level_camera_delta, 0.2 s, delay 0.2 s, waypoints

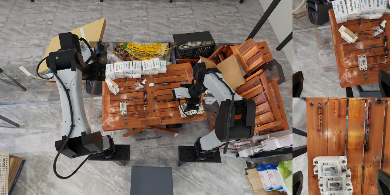R 197 787 382, -33 94 -5, -17 -1 99, 97. L -234 580 411, 0 90 44, 100 1 -2, 98. Camera 883, 0 89 46, 100 0 0

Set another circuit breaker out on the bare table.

R508521491499499500501 L500500500500500500500
